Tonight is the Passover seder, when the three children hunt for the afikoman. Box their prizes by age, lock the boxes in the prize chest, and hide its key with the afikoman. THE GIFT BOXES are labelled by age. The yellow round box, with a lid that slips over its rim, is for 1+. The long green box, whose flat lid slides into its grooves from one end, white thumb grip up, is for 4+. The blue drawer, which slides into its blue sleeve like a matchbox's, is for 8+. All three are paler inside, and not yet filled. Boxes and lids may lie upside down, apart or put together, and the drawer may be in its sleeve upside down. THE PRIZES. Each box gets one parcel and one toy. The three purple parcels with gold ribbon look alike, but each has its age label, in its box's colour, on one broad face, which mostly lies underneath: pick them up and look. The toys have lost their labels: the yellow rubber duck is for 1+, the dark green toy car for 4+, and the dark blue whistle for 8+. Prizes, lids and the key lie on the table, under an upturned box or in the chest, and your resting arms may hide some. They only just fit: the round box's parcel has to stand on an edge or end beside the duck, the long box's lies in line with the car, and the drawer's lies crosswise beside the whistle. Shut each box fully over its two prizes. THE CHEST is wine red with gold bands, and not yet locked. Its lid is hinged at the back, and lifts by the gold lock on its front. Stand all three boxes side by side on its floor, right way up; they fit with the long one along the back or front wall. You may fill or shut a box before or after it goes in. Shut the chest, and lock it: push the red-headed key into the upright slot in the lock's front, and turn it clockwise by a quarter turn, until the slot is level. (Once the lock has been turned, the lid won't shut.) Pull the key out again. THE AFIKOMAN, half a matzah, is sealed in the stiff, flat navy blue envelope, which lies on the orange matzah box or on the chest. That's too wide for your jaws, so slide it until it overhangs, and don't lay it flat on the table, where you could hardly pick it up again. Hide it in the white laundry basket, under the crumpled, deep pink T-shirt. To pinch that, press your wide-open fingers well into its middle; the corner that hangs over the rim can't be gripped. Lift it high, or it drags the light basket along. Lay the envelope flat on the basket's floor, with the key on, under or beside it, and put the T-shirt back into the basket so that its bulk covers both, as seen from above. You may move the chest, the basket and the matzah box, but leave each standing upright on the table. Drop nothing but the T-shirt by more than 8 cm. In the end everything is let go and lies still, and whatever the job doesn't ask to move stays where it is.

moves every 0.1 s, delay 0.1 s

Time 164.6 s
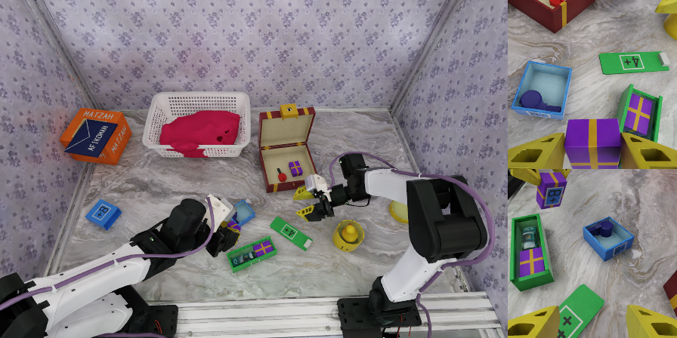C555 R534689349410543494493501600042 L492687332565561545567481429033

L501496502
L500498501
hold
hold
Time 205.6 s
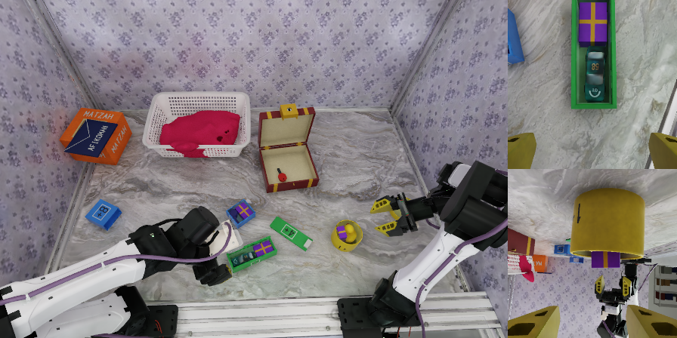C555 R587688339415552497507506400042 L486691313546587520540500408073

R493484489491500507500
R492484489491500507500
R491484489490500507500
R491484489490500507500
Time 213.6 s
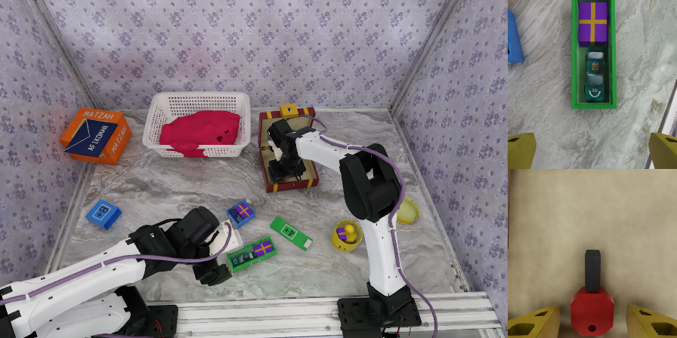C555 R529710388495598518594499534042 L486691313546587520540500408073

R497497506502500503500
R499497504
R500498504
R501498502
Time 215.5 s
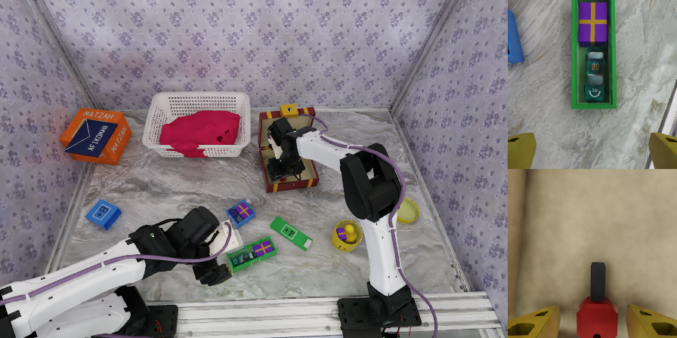C555 R528710389491598519594502534042 L486691313546587520540500408073

R503500496
R503500496
R502499496
R501497498
R501495499
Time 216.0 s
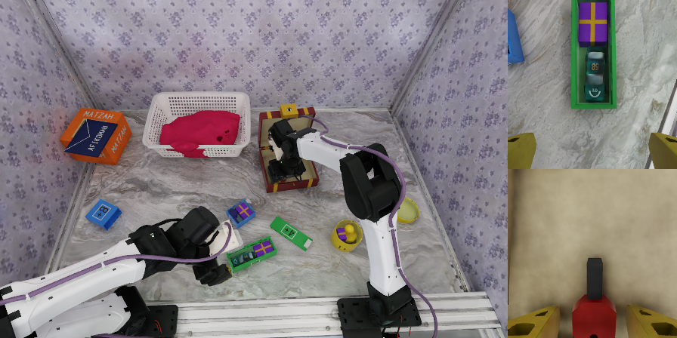C555 R529711388492598519594502534042 L486691313546587520540500408073

R501495499
R500496500
R500496500
R500496500
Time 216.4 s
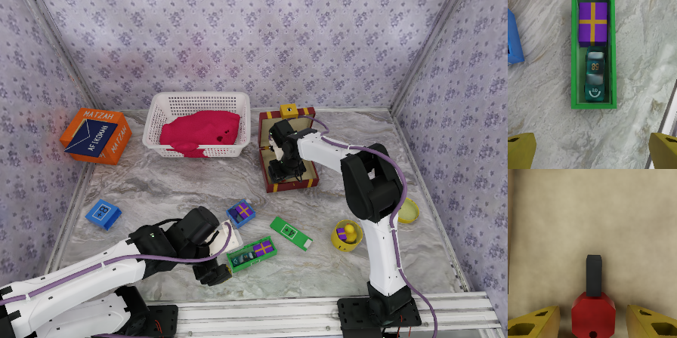C555 R529711388492598519594502534042 L486691313546587520540500408073

R500497500
hold
hold
hold
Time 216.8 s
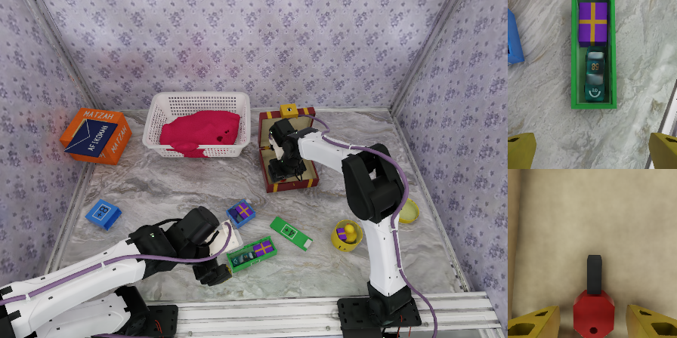C555 R529710388491598520594502534042 L486691313546587520540500408073

hold
R500501500499500499476
R500501500499500499476
R500501500500500499487
R500501500500500499493
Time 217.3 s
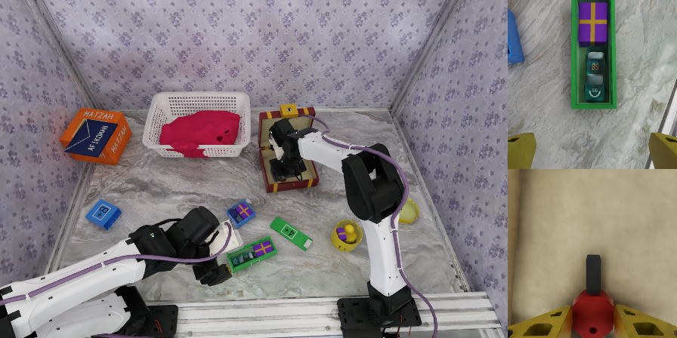C555 R529710388491598520594502534025 L486691313546587520540500408073

R500501500500500499493
R500501499499500500493
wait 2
R500490499
R501480498
R500468497505501502490
R499458498511501504490
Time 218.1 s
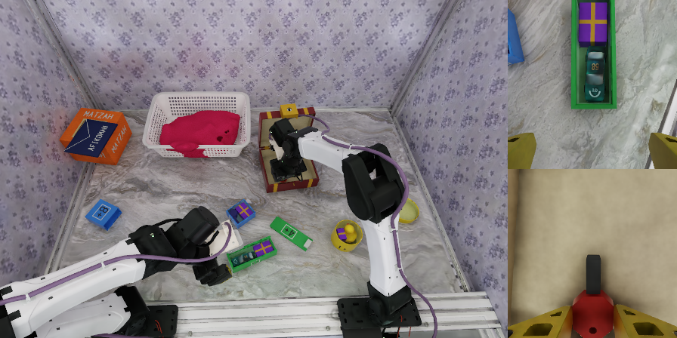C555 R529710388492598518594501534025 L486691313546587520540500408073

R498453491514502506490
R498457484513503506490
R483470476508507504490
R467479469503510501490
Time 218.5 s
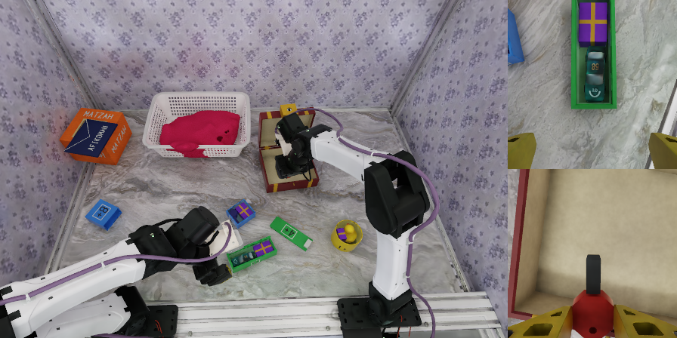C555 R531695383488596527594503533025 L486691313546587520540500408073

R455490475499514500490
R456496482496519499490
R462496498496522498490
R467506502495522497490
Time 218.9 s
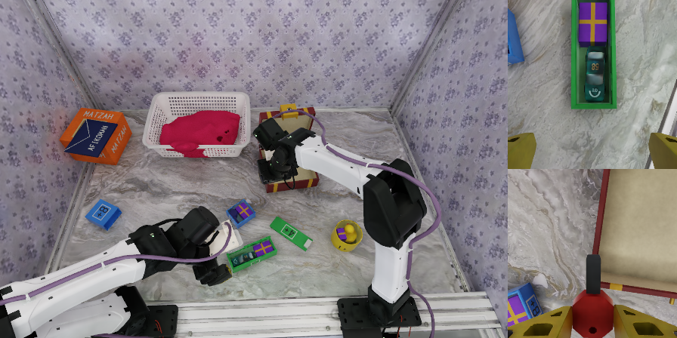C555 R515688375487595529596505527025 L486691313546587520540500408073

R475514499492521495490
R477515496492519494490
R476515497494518496490
R475516499495517497490
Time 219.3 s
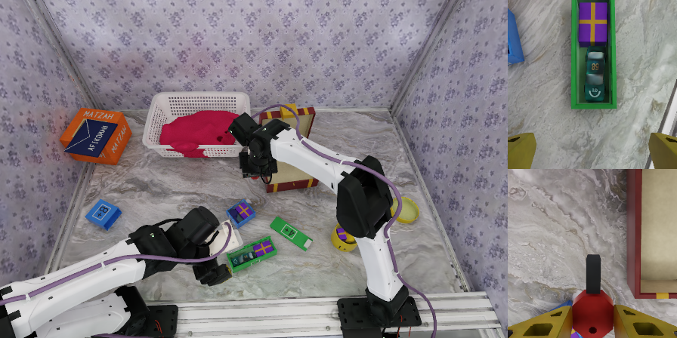C555 R504688377492596526599506511025 L486691313546587520540500408073

R476530500496514497490
R476543503497512497490
R488552499497509495490
R497552497497506495490
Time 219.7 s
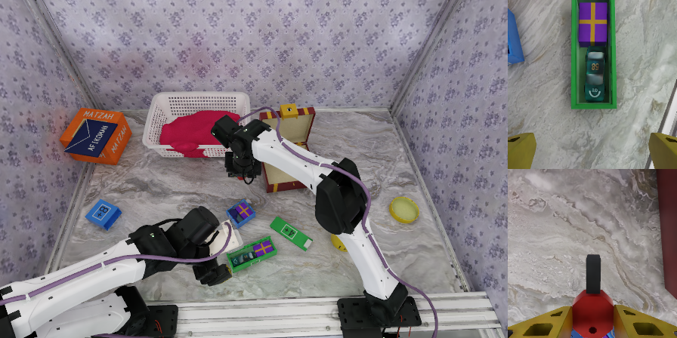C555 R495693378494597524600507500025 L486691313546587520540500408073

R501536498499504496490
R501525501500503497490
R499518503501503498490
R499518503501503498490
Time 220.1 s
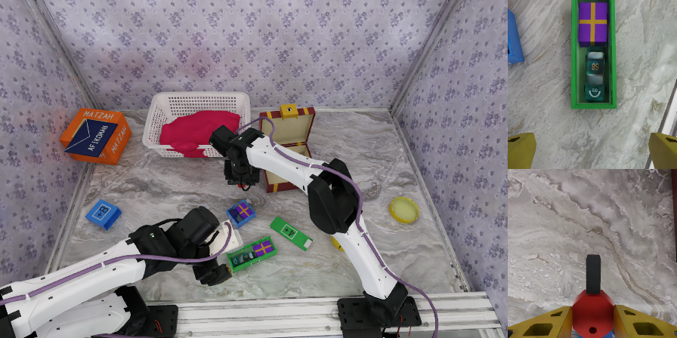C555 R495700376497598521600504498025 L486691313546587520540500408073

R499518502501503498490
R499518502501503498490
R500517501501502498490
R500513499
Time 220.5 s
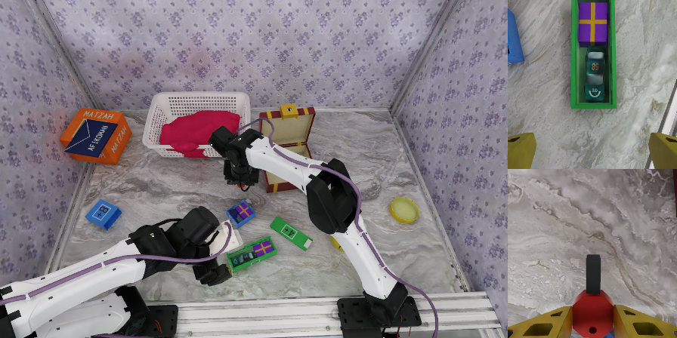C555 R495701377497597523600504497025 L486691313546587520540500408073

R500507498
hold
hold
hold
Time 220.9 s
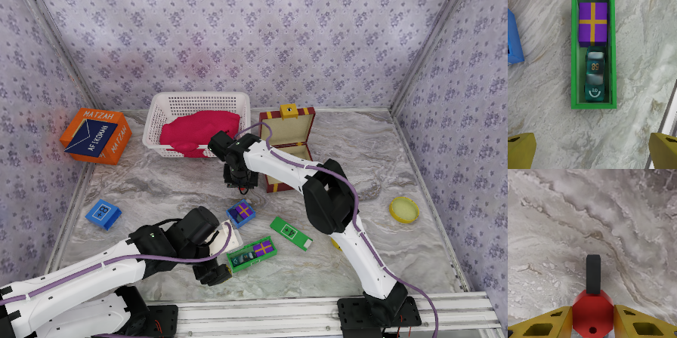C555 R495705377499597523600502496025 L486691313546587520540500408073

R501498500
R501498500
R500498500
R500498500
R501498500
R500498500
R500498500
R500504499498499499490
R500511499496499499490
R500516500495499499490
R499520500495499499490
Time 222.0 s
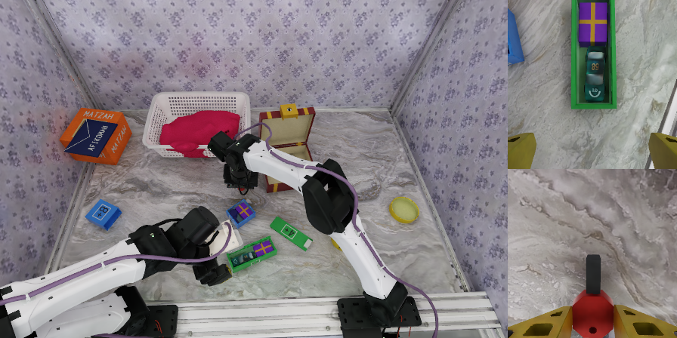C555 R495706377499597523600502496025 L486691313546587520540500408073

R499514500495499500490
R497506499497499501490
R496500500498499502490
R496499500498499502490
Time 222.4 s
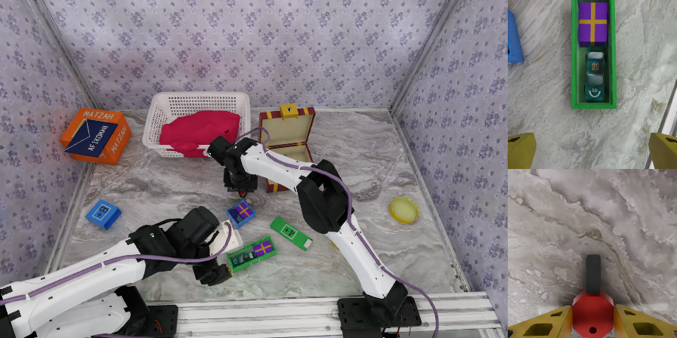C555 R495711377502598520600499496025 L486691313546587520540500408073

R496499500498499502490
R496499500498499502490
R498500500
R500503499
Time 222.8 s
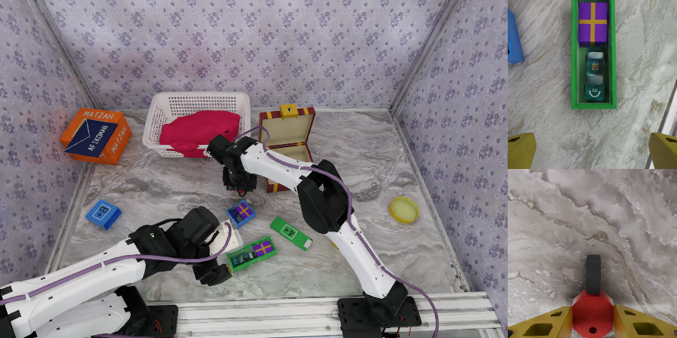C555 R494710377500598521600501496025 L486691313546587520540500408073

R502504498
R503503498
R503501499
R502499501
